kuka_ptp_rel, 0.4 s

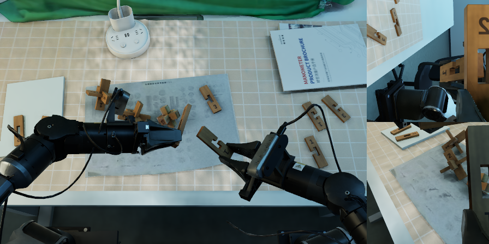R joints 21 48 -24 73 38 -87, 176 -90 217, 43 79 -43, 87 -49 -4, 24. L joints -25 69 -40 -87 57 28, 195 24 258, 12 -95 -28, -7 -29 95, 24. Camera -21 -4 855, 38 1 -92, 2 -100 0

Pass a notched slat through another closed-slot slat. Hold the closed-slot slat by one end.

R: PTP_REL {A1 0.52, A2 -0.37, A3 -0.18, A4 -0.51, A5 -0.68, A6 0.39}
R: GRIP(0.0)
L: PTP_REL {A1 0.24, A2 0.06, A3 0.06, A4 0.02, A5 0.30, A6 0.16}
L: GRIP(0.0)
